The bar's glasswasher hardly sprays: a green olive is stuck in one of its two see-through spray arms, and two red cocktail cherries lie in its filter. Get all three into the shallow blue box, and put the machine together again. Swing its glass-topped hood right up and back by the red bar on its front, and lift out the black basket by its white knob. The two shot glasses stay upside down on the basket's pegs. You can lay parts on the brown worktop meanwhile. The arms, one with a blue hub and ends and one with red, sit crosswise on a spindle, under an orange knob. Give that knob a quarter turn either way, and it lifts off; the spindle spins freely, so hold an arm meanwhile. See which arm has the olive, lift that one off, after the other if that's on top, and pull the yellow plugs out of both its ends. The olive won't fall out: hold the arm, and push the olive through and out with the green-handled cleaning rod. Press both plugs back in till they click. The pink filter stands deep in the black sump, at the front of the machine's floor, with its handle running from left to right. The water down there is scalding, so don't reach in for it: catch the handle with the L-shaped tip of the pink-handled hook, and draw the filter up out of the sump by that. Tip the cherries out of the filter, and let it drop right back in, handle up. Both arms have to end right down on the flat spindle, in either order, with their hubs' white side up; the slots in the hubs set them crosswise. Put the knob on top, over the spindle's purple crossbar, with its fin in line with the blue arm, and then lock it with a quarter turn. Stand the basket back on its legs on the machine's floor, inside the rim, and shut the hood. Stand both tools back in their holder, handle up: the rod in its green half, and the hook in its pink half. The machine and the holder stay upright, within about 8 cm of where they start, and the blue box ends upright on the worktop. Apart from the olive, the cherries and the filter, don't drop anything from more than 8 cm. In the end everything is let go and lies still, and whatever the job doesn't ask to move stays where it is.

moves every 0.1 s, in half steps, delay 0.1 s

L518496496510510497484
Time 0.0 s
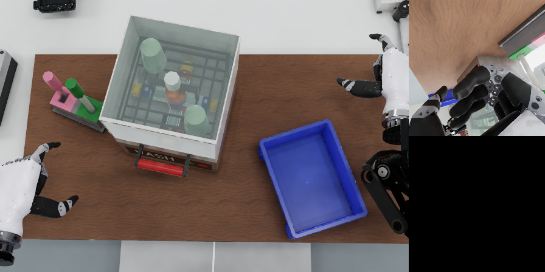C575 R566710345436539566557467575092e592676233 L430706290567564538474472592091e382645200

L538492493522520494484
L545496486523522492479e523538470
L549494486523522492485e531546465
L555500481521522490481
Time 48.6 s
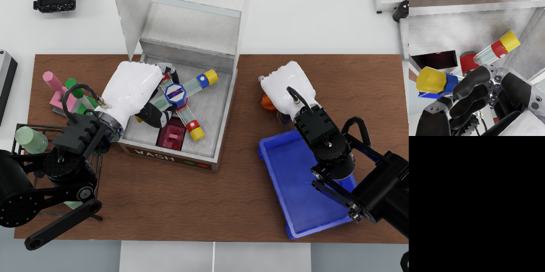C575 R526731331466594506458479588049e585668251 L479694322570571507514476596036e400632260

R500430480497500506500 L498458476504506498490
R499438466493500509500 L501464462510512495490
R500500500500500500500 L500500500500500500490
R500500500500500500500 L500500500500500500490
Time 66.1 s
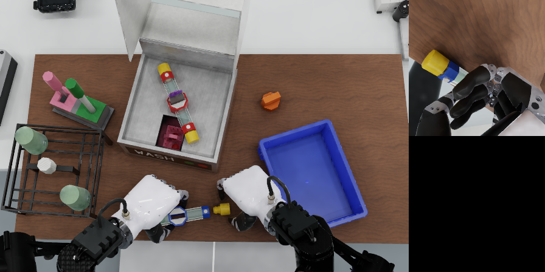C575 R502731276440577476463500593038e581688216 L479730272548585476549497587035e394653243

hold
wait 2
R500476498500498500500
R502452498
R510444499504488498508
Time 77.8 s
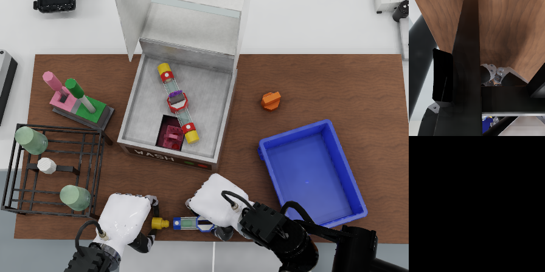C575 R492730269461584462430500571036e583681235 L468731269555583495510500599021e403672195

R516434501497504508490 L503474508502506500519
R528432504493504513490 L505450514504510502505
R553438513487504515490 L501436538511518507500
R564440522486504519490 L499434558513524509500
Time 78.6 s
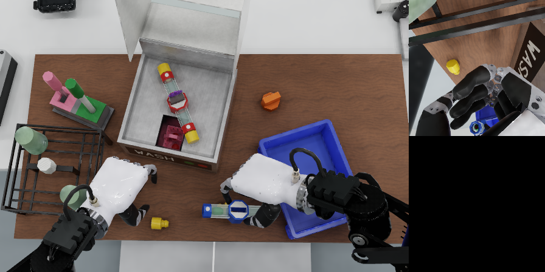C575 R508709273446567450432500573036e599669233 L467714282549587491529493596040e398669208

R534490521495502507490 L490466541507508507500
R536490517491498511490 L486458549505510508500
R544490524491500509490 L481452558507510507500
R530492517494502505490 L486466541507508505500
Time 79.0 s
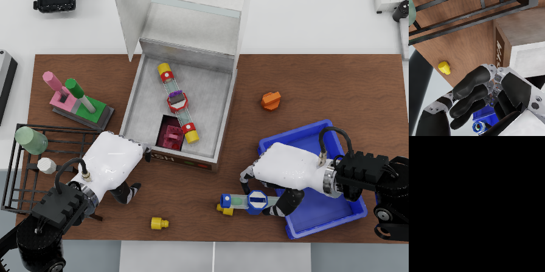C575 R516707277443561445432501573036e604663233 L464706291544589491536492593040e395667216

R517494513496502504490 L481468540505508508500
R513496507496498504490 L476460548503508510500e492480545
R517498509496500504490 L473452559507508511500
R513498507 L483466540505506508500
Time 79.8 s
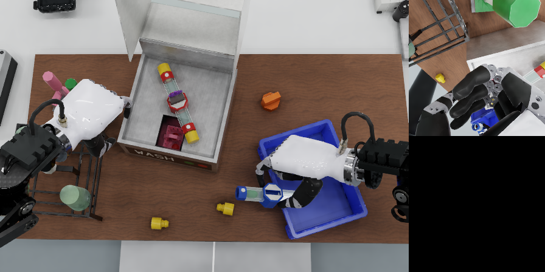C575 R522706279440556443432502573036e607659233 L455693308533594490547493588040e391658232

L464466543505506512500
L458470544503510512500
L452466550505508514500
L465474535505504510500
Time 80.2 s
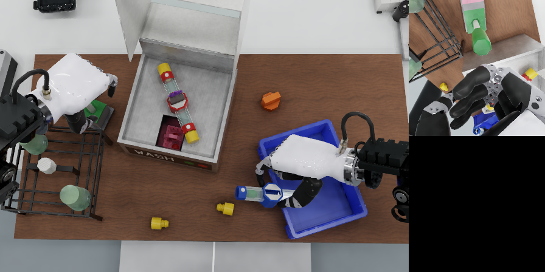C575 R522706279440556443432502573036e607659234 L448687316525596490553495585040e389648238

L470480529503504510500
L470490523501504510500e493462513
L470486523503504508500e493464509
L472482523505502506500
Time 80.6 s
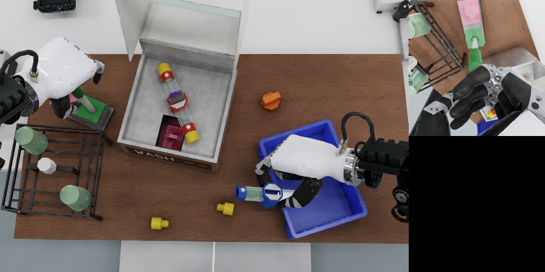C575 R522706279440556443432501573036e607659234 L442685321518598490557498582040e387642241

L479490516503502506500
L485496511
L489494509
L489498507500502504500
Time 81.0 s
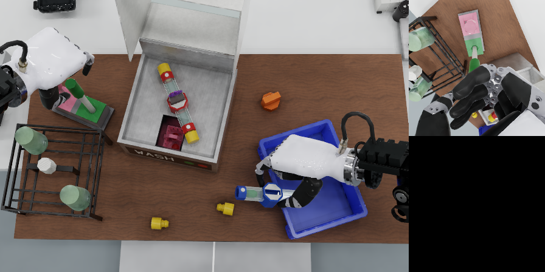C575 R522706279440556443432501573036e607659234 L439683323516598491558498582040e387639242

L489500507
L491498509
L489500507500502504500
L490500505
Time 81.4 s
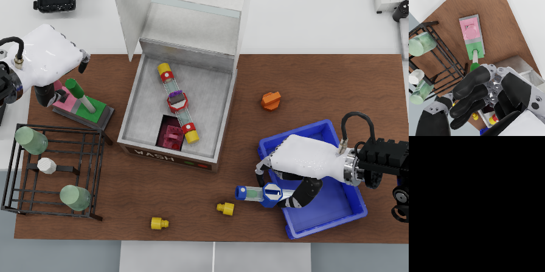C575 R522706279440556443432501573035e607659234 L437683324514599491559499581040e387638242

L494498505
L496498502
L498500502
hold
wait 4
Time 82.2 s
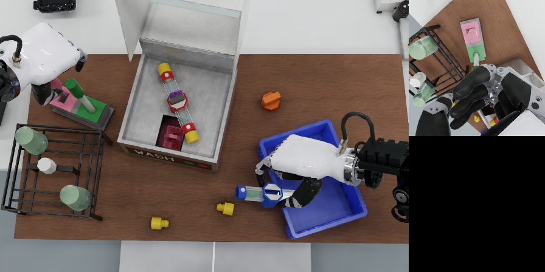C575 R522706279440556443432501573035e607659234 L435683325513599491559500581040e387638242

hold
L500516500
L500530500
L500530498
L500524498
L500522498
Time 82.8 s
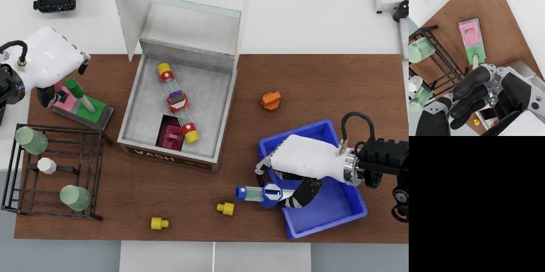C575 R522706279440556443432501573035e607659234 L436687325512599491560499580040e387639242

L498522498
L498520498
L500516498
L500510498
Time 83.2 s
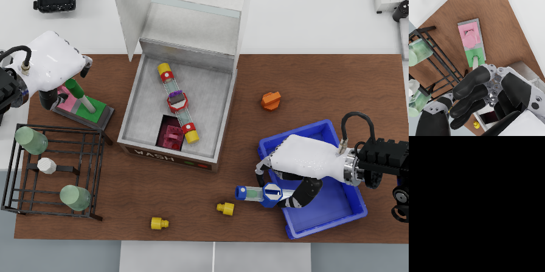C575 R522706279440556443432501573035e607659234 L436691325512599491560500580040e388640242

L498510500
L498512500e498492500
L500514498e498492500
L494502505
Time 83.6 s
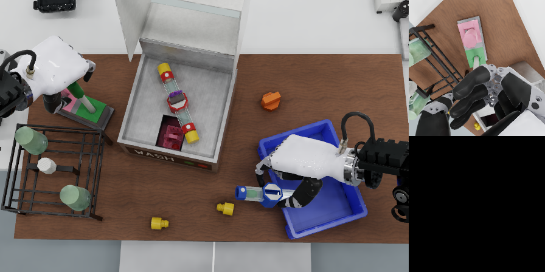C575 R522706279440556443432501573035e607659234 L436693325513599490560500580040e388640242

L496502500502498500460
L498500500500498500460
L498500498500500500486
L498500498500500500486
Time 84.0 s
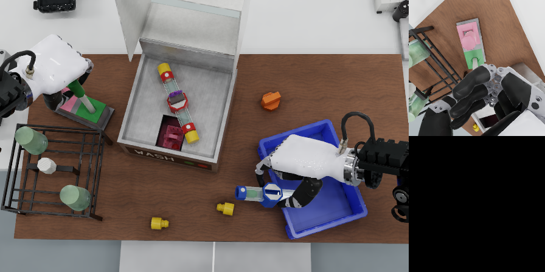C575 R522706279440556443432501573035e607659234 L436693325513599492559499580017e387640242

L498502498500500500486
hold
hold
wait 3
L498472500
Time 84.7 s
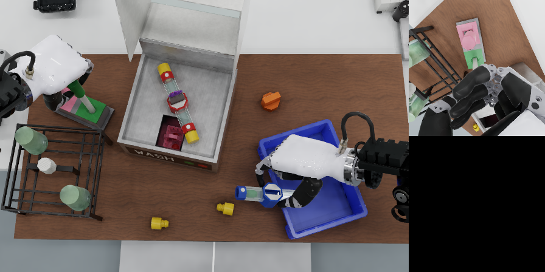C575 R522706279440556443432501573035e607659234 L436693325513599492560499580018e387640242

L498442500
L500424502
L500426504
L504434498499498494490
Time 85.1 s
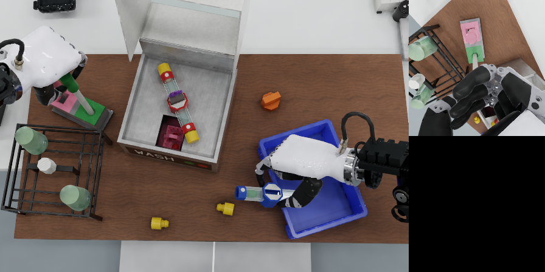C575 R522706279440556443432501573035e607659234 L435683325513599491559500581018e386636242

L507442493499496488490
L509462483496494478490
L510476475494492472490
L507496465491490469490
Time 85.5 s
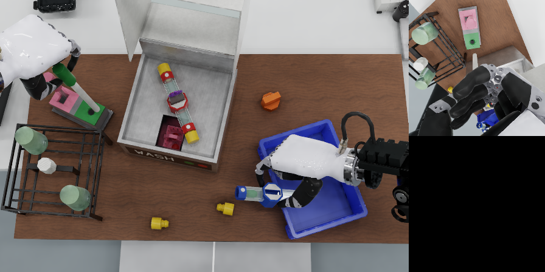C575 R522706279440556443432501573035e607659234 L438673322526596489556494582018e385634240

L511504461491488467490
L508514455487488469490
L510520451487490469490
L512524449489490467490
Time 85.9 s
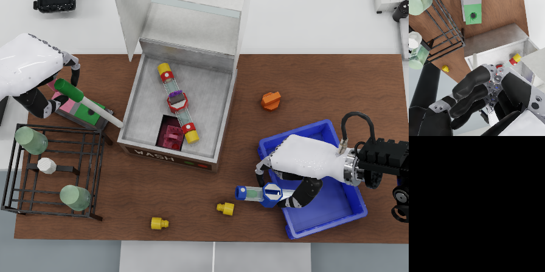C575 R522706279440556443432501573035e607659234 L441671315549586487547486587018e381635231

L511528447489490467490
L513532447487488467490
L515534444487488467490e492492451
L517536444487490467490e494496454
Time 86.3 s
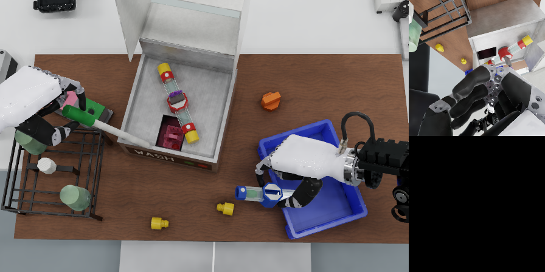C575 R522706279440556443432501573035e607659234 L445675305571569486536481591018e379636220

L517534446487490469490
L523534448487490467490
L529534447489490465490
L532532451489490463490
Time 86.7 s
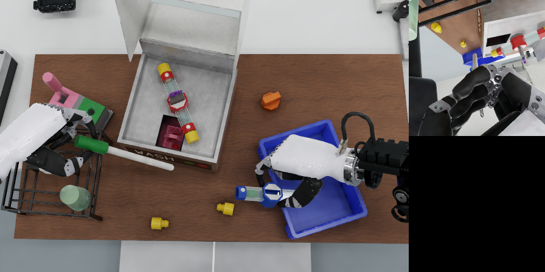C575 R522706279440556443432501573035e607659234 L449681295586550488525480595018e379638212

L536532451487490463490
L535528461489488467490
L533522469491490471490
L528514477494494476490
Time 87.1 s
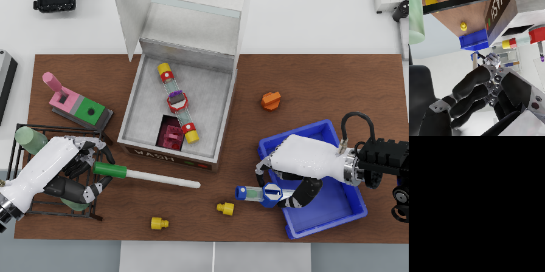C575 R522706279440556443432501573035e607659234 L456687286596528491514482597018e381645205

L523510486494494482490
L521508490497494486490
L519506492497496488490
L516504495499498492490
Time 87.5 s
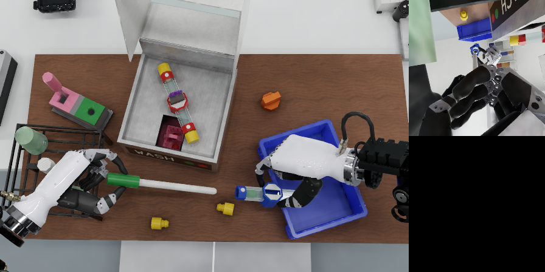C575 R522706279440556443432501573035e607659234 L460689283598517494509484598018e384651202

L510504497499498494490
L508502497
L508502499
L510502499500498496490
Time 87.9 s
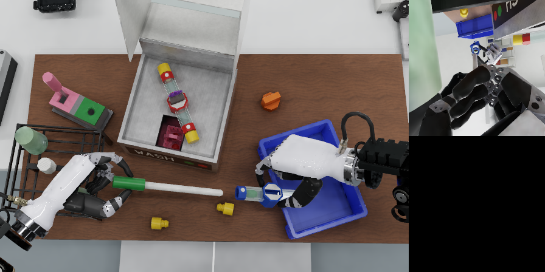C575 R522706279440556443432501573035e607659234 L462690282599514495508484598018e385653201

L512502499
L510502499
L506500501
hold
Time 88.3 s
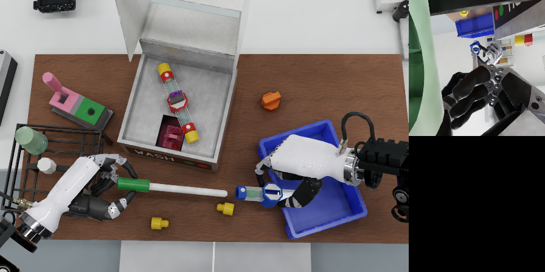C575 R522706279440556443432501573035e607659234 L464690281599512495507485599018e386654201

hold
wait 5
L508502501498500498490
L514504503496498496490
L520504502
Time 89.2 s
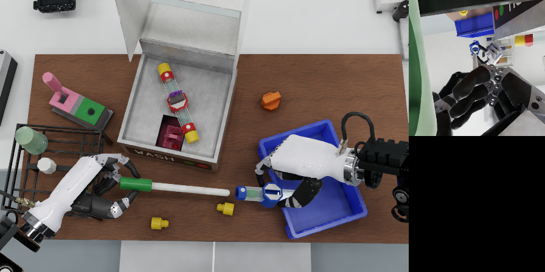C575 R522706279440556443432501573035e607659234 L465691282599511496506486599018e387655201

L522504500
L524504500
L528506502
L536508501
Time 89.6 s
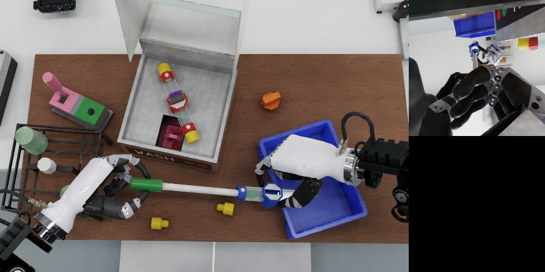C575 R522706279440556443432501573035e607659234 L470692282599511496505486599018e389659202

L544508498
L548508500
L552510499
L552512499
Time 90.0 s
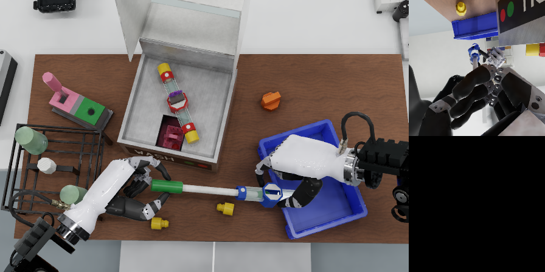C575 R522706279440556443432501573035e607659234 L478695281599511496506486599018e393664203

L550512500502502498490
L550512500
L546510500
L530506499
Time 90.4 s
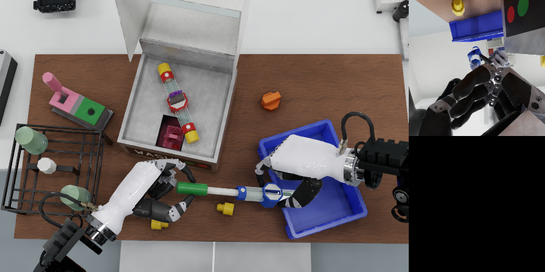C575 R522706279440556443432501573035e607659234 L489698281599511495506485599018e399670205

L524504500
L524506500
L522506500
L518504500
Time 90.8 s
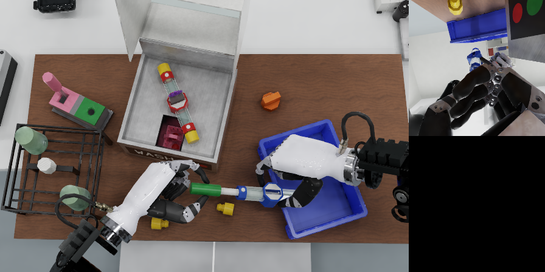C575 R522706279440556443432502573035e607659234 L494699281599510495506485599018e403673206

L516504501
L510502499
L508502499
L508502499
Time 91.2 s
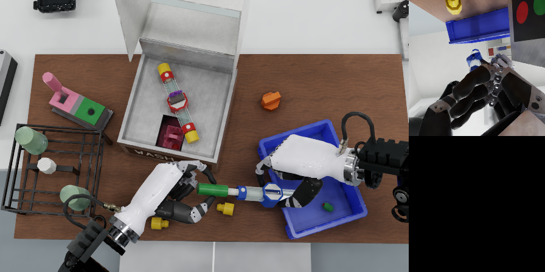C575 R522706279440556443432502573035e607659234 L496700281599510495506485599018e405675206

L510502499
L510504499
L510504499
L506502499
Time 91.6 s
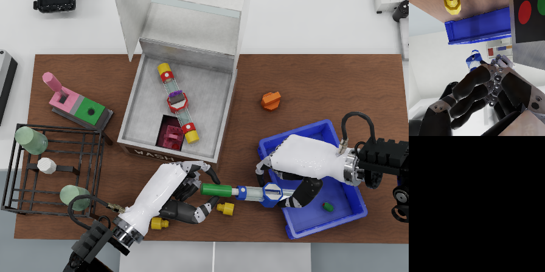C575 R522706279440556443432501573035e607659234 L498700281599510495506485599018e406676207

hold
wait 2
L472492500
L444484499
L452488500
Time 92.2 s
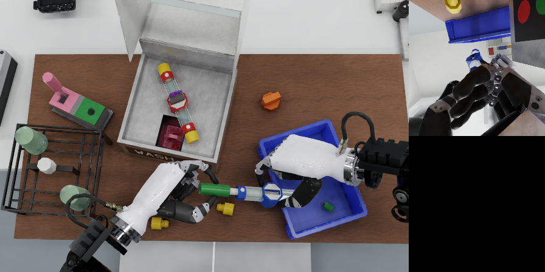C575 R521706279440556443432501573035e607659234 L495699281599510495506486599018e404675206

L450490498
L436484500
L452490500
L452490498
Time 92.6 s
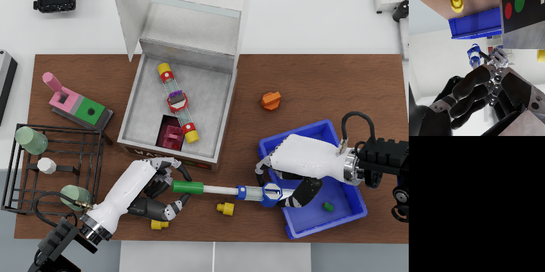C575 R522706279440556443432501573035e607659234 L485696281599509495506485599018e397668204

L438484499498498500490
L452492500
L452494498
L436486502
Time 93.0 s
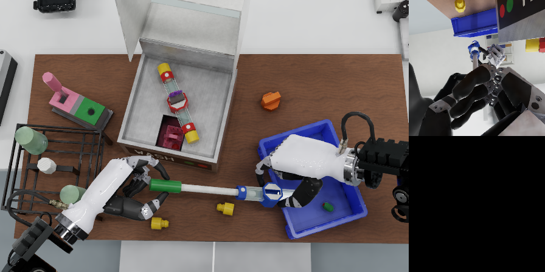C575 R522706279440556443432501573035e607659234 L476693281600509496506485599018e392662202

L452494498
L450494500
L436486504498500504490
L454496502499500506490
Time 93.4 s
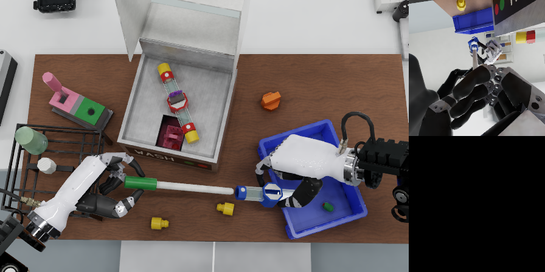C575 R522706279440556443432501573035e607659234 L465689282600509496506485599018e387656201

L462496507501504514490
L451484516504506522490
R471504491507498491490 L452480526506506526490
R442506483515498483490 L464484525506508528490
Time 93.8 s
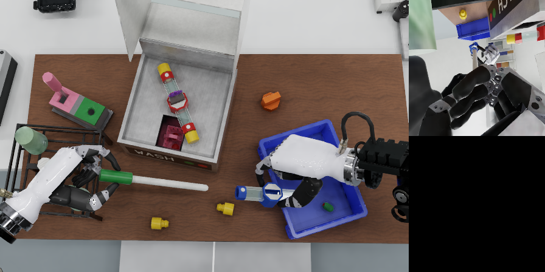C575 R521707279441558444432502573035e606660234 L456687285598519493510485598018e383648203

R427500474517494484490 L472482527506508526490
R433512474517496484490 L474480528508508525490
R437526473517498484490e460528524 L475478530508508525490
R437530469517496486490e456530524 L475478532508506525490
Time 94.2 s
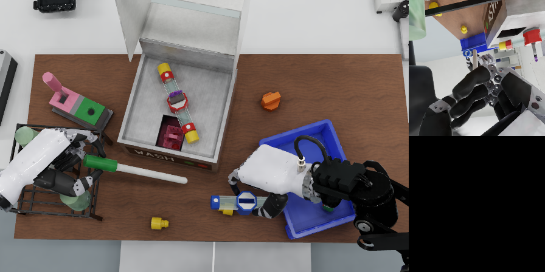C575 R509710275450572451432503573035e599666238 L451684290592537489518483597018e380641208

R441536473517496486490 L475480536508506527490
R444542477515498489490 L475478536508508527490
R448546477515500491490 L477476538508508525490
R456548482511500493490 L474474546511508529490
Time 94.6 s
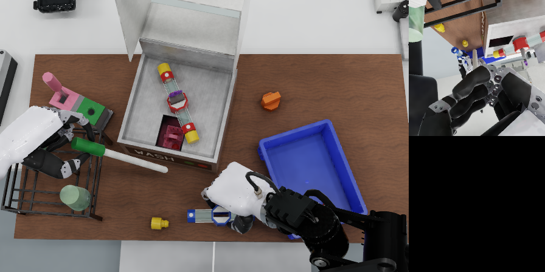C575 R498719271459582460431501573035e590673240 L446680296583553486527483595018e378636213

R463550485508498495490 L475470554511508533490
R480542496 L475466558513510535490
R492532497e486522475 L479466558513512535490
R498522500e492522473 L483468560513510535490
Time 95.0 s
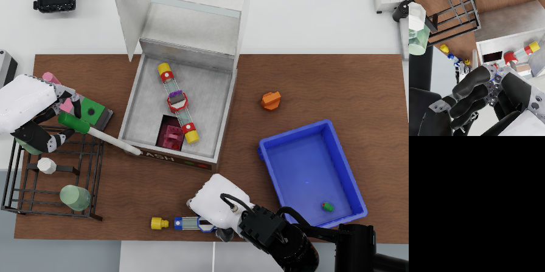C575 R493728269462586465431499572035e583678239 L441677305566573484538486591018e379634221

R498514496 L485468562515510535490
R498506500 L485472560517510533490
R502506500 L487478555515510533490
R502506500 L497484532508506517490
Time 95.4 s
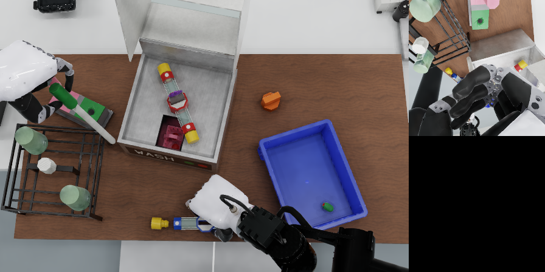C575 R492730269462585465431499572035e582681236 L437675316543589486548491587018e381634232

R502504500e495510484 L500488528507506515490
R504504500e495512484 L490504527508508523490
R504506498 L494498525508506519490
R504506500 L495502516505504514490
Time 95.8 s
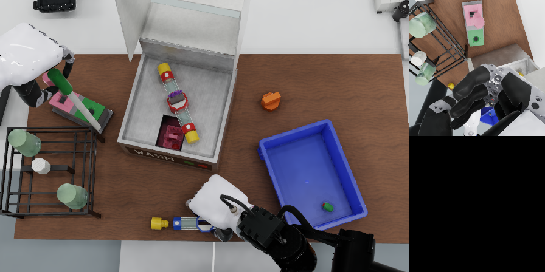C575 R492730269461585465431499572035e582682235 L435675321528595488554495584018e384633238

R504504500 L497508512505504510490
R504504500 L497508510503502508490
R504504500 L497506508503502506490
R504504500 L499506506503502506490
